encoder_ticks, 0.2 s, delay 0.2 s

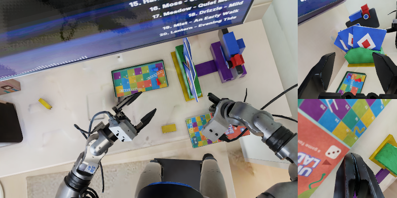R joints -61 -64 62 -7 -16 -15 52, 281 -101 13, 19 33 -92, 48 79 38, 0. L joints -1 58 2 -37 -28 3 -19, 272 85 160, 67 -75 -2, -66 -58 -48, 57. Camera 156 -6 850, 18 12 -98, 3 -99 -12
1352,1325,2752,1972,1864,1879,2642,0,2032,2706,2073,1622,1729,2084,1837,57

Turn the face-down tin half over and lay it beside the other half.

1316,1309,2731,1964,1905,1876,2689,0,2032,2706,2073,1622,1729,2084,1837,58
